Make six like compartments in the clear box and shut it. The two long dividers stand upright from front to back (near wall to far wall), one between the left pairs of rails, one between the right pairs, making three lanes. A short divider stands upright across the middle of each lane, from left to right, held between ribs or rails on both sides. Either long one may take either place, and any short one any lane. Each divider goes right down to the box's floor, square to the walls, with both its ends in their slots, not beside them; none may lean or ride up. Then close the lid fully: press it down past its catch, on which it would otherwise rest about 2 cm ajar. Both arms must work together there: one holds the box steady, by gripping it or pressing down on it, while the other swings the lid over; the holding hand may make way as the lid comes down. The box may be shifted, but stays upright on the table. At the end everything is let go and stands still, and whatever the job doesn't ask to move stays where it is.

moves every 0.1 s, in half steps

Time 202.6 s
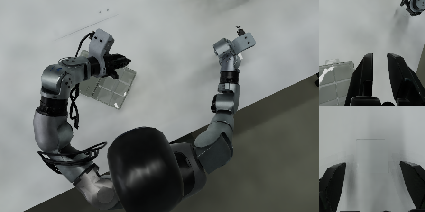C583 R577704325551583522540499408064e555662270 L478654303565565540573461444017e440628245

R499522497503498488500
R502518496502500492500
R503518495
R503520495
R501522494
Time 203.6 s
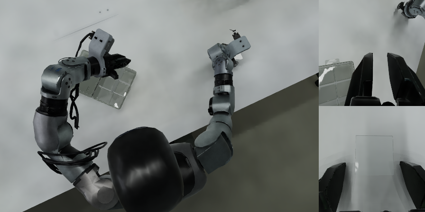C583 R577709326556579524540500409064e553664269 L478654303565565540573461444017e440628245

R498510495
R499510493
R499510493
R499510493
R497510492
R497508492
R499508493
R499508493
R499508493
R499508493
R499508493
R499508493
R499508493
R499508493
R499508493
R499508493
R499508493
R499508493
R499508493496500500460
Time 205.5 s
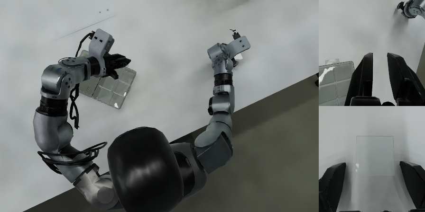C583 R577709326556579525541500409057e553664269 L478654303565565540573461444017e440628245

R499508493496500500460
R499508493497500503460
R499508493497500503460
R498508495497500501460
R501506494497500501460
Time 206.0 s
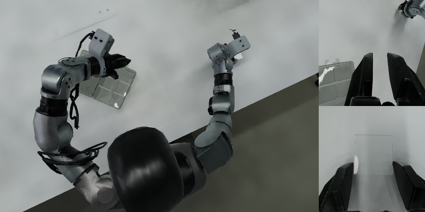C583 R577709326556579525541500409046e553664269 L478654303565565540573461444017e440628245

R501506494
R499506493
R501506494
R501506494
R501506494
R501506494
R501506494
R501506494
R500496496 L504504495497504501509
R502488496 L508506493497510503509
R497472497501496498490 L515516487493520510500
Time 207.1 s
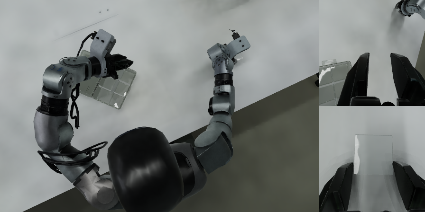C583 R577708325556579524542497409046e553665268 L480654302567565536571460441026e441627246

R492458498504492495490 L517526482491526514500
R479454502512480488490 L522532477488532516500
R469460501516470483490 L522534475487534518500
R461466498518462480490 L522534475489536519500
R457464498518460480490 L518536475489534519500
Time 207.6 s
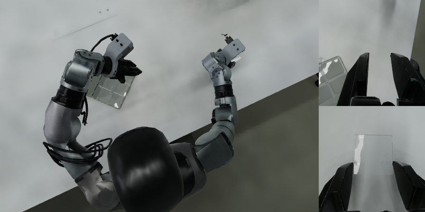C583 R572704322557573538558496419046e557669260 L487660296566574512557462427026e447624250

R457464498519460478490 L517534477489534519500
R457464498519462478490 L519532478489534519500
R458466496521460479490 L517534482490530517500
R458468496519460478490 L516536483492524516500
R459468494519460478490 L511530490495514511500
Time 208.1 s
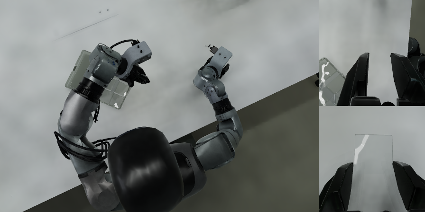C583 R563700318554559561579491439046e561671251 L493667291558581491542461418026e454624254

R458466496521462479490e512502464 L506522496499506506500
R459468492521462479490e514500465 L502514501
R459468492520462476490 L497510501
R458468491520460476490 L500506500
R458466491519460478490 L500504500
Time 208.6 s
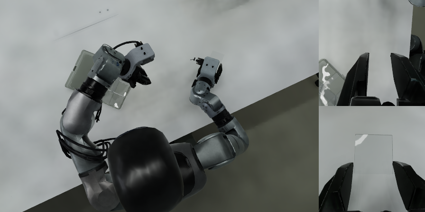C583 R555696315541544580591482464046e565670244 L494668291556582490541462417026e455625254

R457468489519460478490 L497504501
R457470489518460480490 L498504499
R455472488518460480490 L500504500
R455470488518460480490
R456470486518460480490
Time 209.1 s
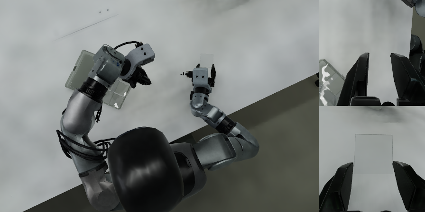C583 R546693312520530593594468490046e570666240 L494669291556582490541462417026e455625254

R457472484518460480490
R457472484518460480490
R455472484518460480490
R453474483517460482490
R454474481516460481490
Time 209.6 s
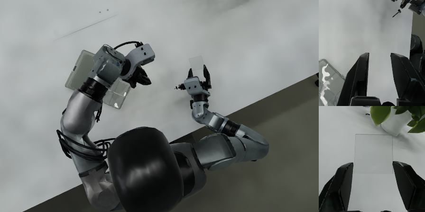C583 R537689308495519598587452513046e575661240 L494669291556582490541462417026e455625254

R454476481516460481490
R455476479516460481490
R455476479516460481490
R455476479516460481490
R455476479516460481490
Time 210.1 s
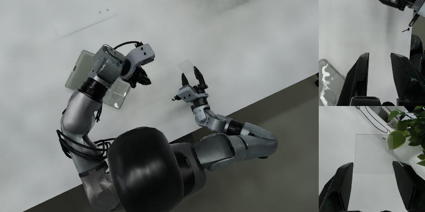C583 R528685304469513594571437532046e578655243 L494669291556582490541462417026e455625254

R454478476514460480490
R454476476514458480490
R453476478516458481490
R453478478516458481490e505478513
R451478477515458483490e505480513
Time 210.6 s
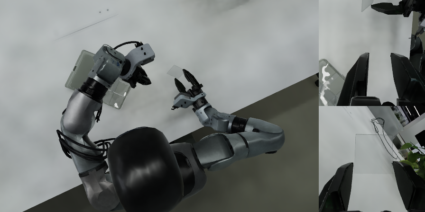C583 R519683299445513582547423543046e579649247 L494669291556582490541462417026e455625254

R454476476516460481490
R455474479516460481490
R454476476514458480490
R454480475512458479490
R454480475513460482490
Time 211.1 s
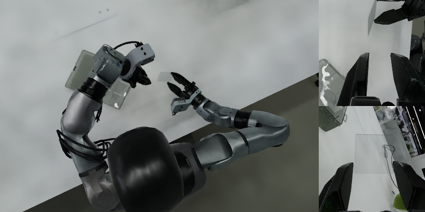C583 R510679295425517564519413546046e580643252 L494669291556582490541462417026e455625254

R458480476512464484490
R469484481509472489490
R474486484507476490490
R478488485506480492490
R479488488506482492490
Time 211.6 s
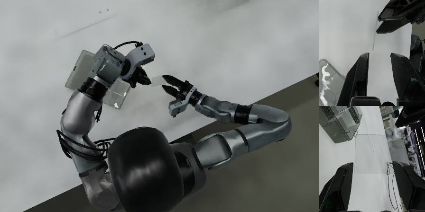C583 R505677292417522550502410543046e579640256 L494669291556582490541462417026e455625254

R481488489507484494490
R483488490506484496490
R484488488504484495490
R484490491505484494490
R487490494504488495490
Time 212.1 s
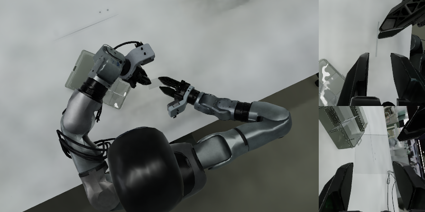C583 R502677290413525543493409541046e578638257 L494669291556582490541462417026e455625254

R489490495504492500490
R495492497
R495490497
R496492498
R496492498
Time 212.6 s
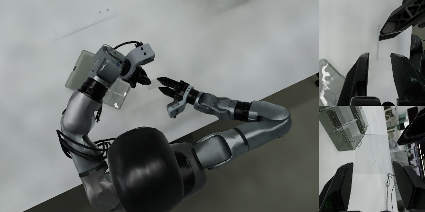C583 R501676290413526541492409540046e578638257 L494669291556582490541462417026e455625254

R496492498
R497494501
R497496501
hold
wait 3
L509508500
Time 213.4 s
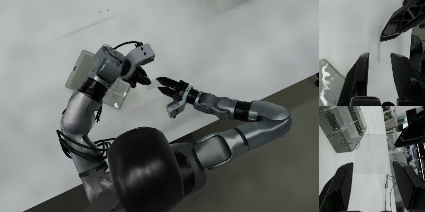C583 R501675289412524541492408539046e578638257 L494669291556582490541462417026e456625255

L517516501500502500500
L515512500
L513510501501502498492
L513512501501500498492
L515514500501500498495
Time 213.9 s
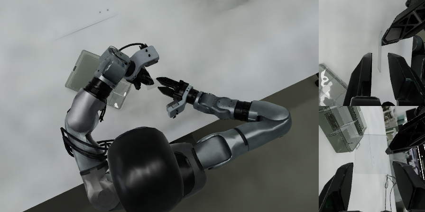C583 R501675290412524541492408539046e578638257 L497673291555583489541462417019e457627255

L515510500
L513508500
L512506499
L509506500501502498500
L507506499
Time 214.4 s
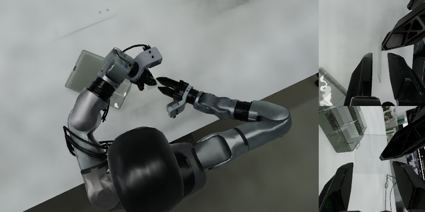C583 R501675290412525541492408539046e578638257 L499675291556582490541462417018e458629256

L509506500
L507502499
L507500499
L504498500501500498482
L503498499501500498482
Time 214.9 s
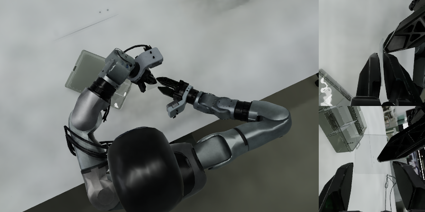C583 R501675290412525541492408539046e578638257 L499675291556583490541463417004e458629256

L503498497499500497494
L503498497
hold
hold
hold
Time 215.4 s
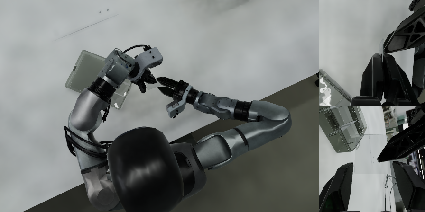C583 R501675290412525541492408538046e578638257 L499675291556582490541462417001e458629256

hold
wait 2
R500500500500500500519
R500500500500500500519
R501500498500500500516
L495504502
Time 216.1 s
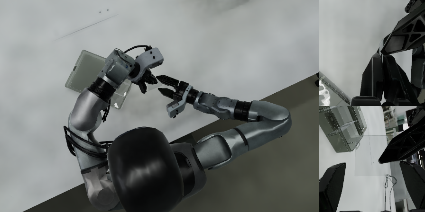C583 R501675290412524541492408538064e578638257 L500675291557581490540461417001e458629256

L495504502
L495502502
L497502503
L497502503
L497502501
R515496496
R528492491
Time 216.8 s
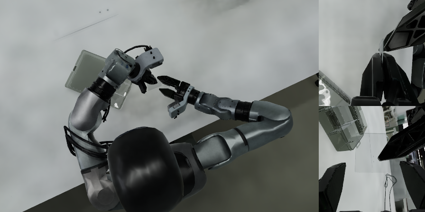C583 R503676289412525541491408538064e578637257 L500675291557582489540462417001e457629256

R527492499489504499460 L496500500
R520494514482510501460 L492500498502498501499
R507500536471518500474 L467504489506486505499
R502510549463522498494 L448506478509476509499
R496514557461524498500 L438504467511472509499
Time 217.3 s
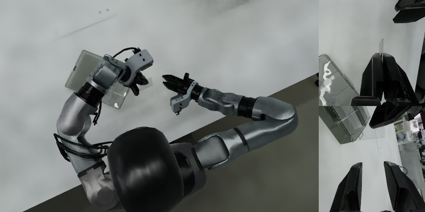C583 R505675294416534543494416554024e578632259 L491677290553585501552468421001e449630252

R496518556462522496500 L442504462513474510499
R500514542473518496500 L461500471510480507499
R502514543473518496500 L461498471511480505499
R501514547469518495500 L450498470513476506500
R498510543476516495500 L456500475511480505499
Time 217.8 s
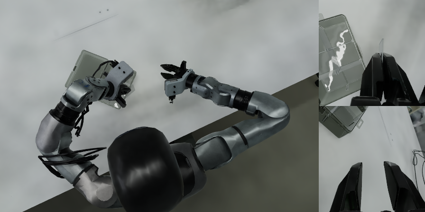C583 R503678303423546544500430572024e576637262 L476679284543588519571479432001e436634242

R500512542474518495500 L462498473511482505499
R501516547471518496500 L450500475512476508499
R501512540475516497500 L455498477511478505499
R503514541473518496500 L460498477513480506499
R501514545469518495500 L451500477515476507499
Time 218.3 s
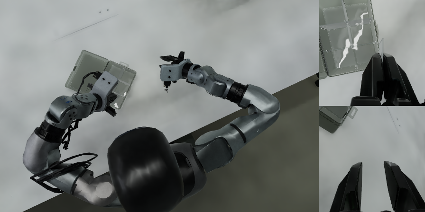C583 R502680312429556543507445583024e572642266 L464680279532589532583490445001e429635231

R499510541475516497500 L456500480511478505499
R505514542474518495500 L467500485512482503499
R504512539476516495500 L468502488511482505499
R499508541476516495500 L466504489511482505499
R503506528484512497500 L485498495508490502499
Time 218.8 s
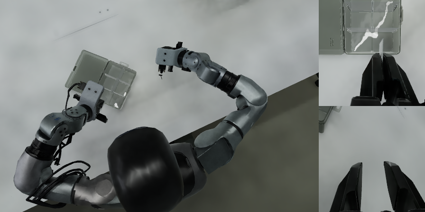C583 R502683319435566539515461591024e566645272 L454681275521588543591498459001e425635220

R502504525487510499500 L495504506504496500499
R501500522487508499500 L502510514503498499499
R496494522491508500500 L500514513
R500494515495506502500 L498516508
R500494509 L498516504
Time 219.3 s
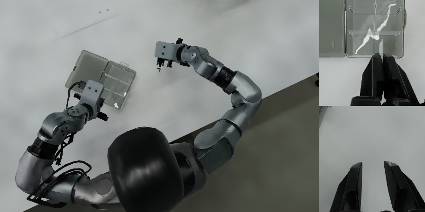C583 R502685322438570536519468593024e563645274 L454682277521587545592499460001e425636220

R497490507 L501516503
R495490506 L501516503
R495490506 L501510503
R495490506 L500510500
R496490505 L500512500
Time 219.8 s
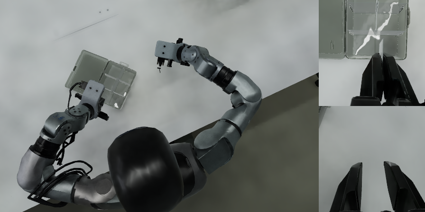C583 R502685322438570536520469593024e563645274 L453685277520587545592499460001e425638220

R496490505 L503510499
R497492503 L503506499
R499496502 L503504499
L503504499
hold
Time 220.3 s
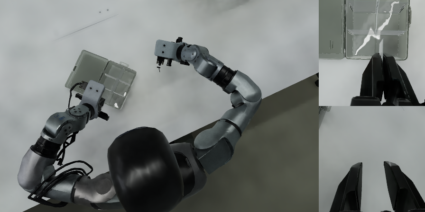C583 R502684323437569537520468593024e563645274 L453686277520587545592499460001e425638220

hold
hold
hold
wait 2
L500498504
L502498510
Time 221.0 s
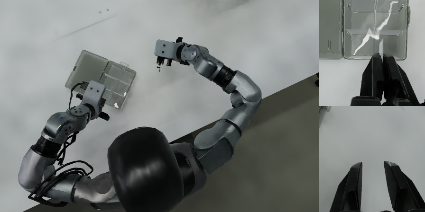C583 R502684323437569537520468593024e563645274 L454686277521587545592498460001e426639221

L503500512
L501500512502498501499
L499500511
L500500513
L502500514502500501499
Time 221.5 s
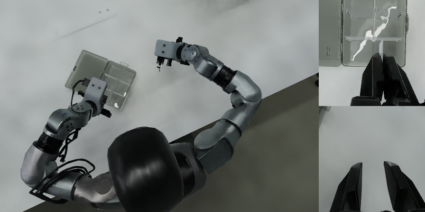C583 R502684323437569537520468593024e563645274 L456686280522586545592498460001e426640223

L498500508
L498500510
L501498512
L499498511501498503499
L498500508e503514508
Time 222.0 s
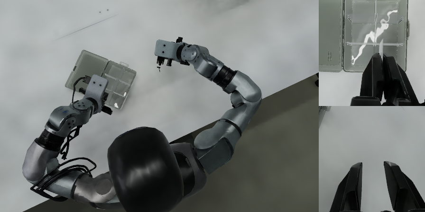C583 R502684323438569537520468593024e563645274 L456686282521586546592499461001e427640225

L498500508e503516508
L499502506
L493504506
L495510502
L497510503
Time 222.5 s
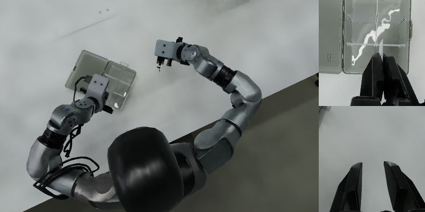C583 R502684323438569537520468593024e563645274 L456688283520586546592500461001e427643226

L499510502
L500512500
L500508500
L500504500
hold
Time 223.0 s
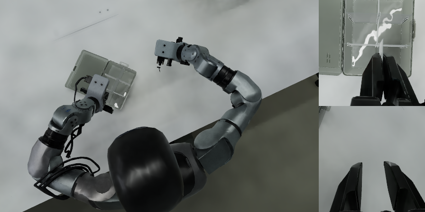C583 R502684323438569537520468593024e563645274 L456689283520586547592500461001e427644226

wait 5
L497494501
L497490501
L497488501
L496488498502500501499
L496486500
